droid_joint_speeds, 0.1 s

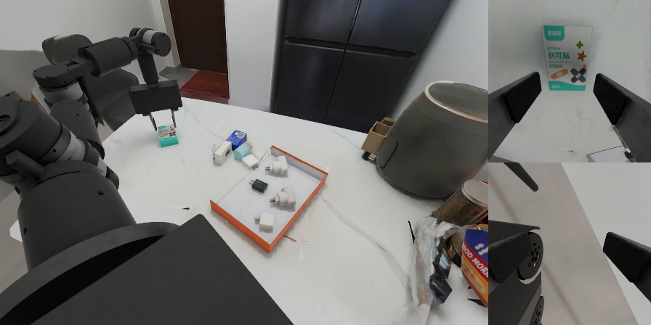R joints 92 -92 73 30 -10 -19 -157, 259 -404 -429, 23 3 -97, 6 -100 -2, 86. L joints -13 7 16 -62 -93 88 -47, 358 799 78, 0 0 -100, 93 -38 0, 63. Torso joints 479. Base. Head 50 46. Camera 123 60 607, 45 53 -72, 76 -65 0

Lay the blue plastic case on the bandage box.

[0.00, 0.00, 0.00, 0.00, 0.00, 0.00, 0.00, 0.00, 0.14, 0.57, 0.00, 0.34, -0.16, -0.05, 0.44, 0.28, 0.000, 0.000, 0.000, 0.00, 0.00, 0.00]
